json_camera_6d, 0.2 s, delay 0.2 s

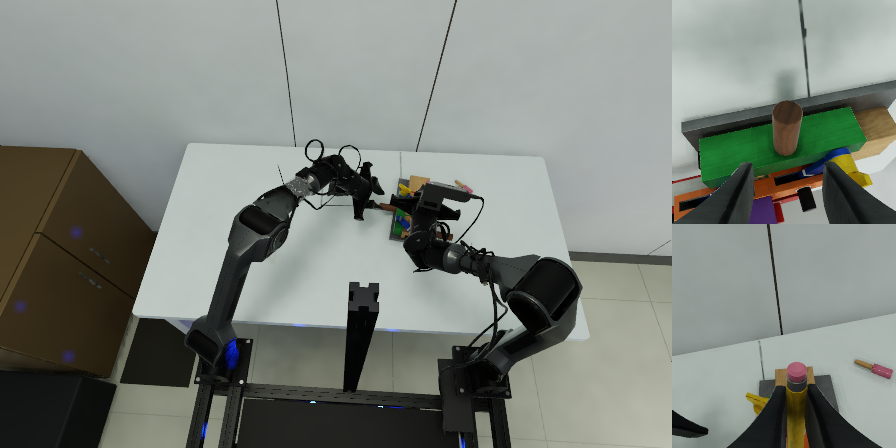R 223 -83 969, 21 -61 77, 97 24 -7, 10. L 119 -68 1102, 64 30 70, 17 -95 25, 39. Camera 1016, -1 -49 -87
{"right": {"position": [0.223, -0.083, 0.969], "rotation": [0.141, -0.757, -0.639, 0.968, 0.239, -0.070], "gripper": 0.010}, "left": {"position": [0.119, -0.068, 1.102], "rotation": [-0.744, 0.041, 0.667, 0.174, -0.952, 0.253], "gripper": 0.039}}

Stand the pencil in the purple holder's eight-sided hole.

{"right": {"position": [0.224, -0.082, 0.978], "rotation": [0.087, -0.760, -0.644, 0.963, 0.229, -0.140], "gripper": 0.000}, "left": {"position": [0.119, -0.068, 1.102], "rotation": [-0.744, 0.041, 0.666, 0.174, -0.952, 0.253], "gripper": 0.040}}
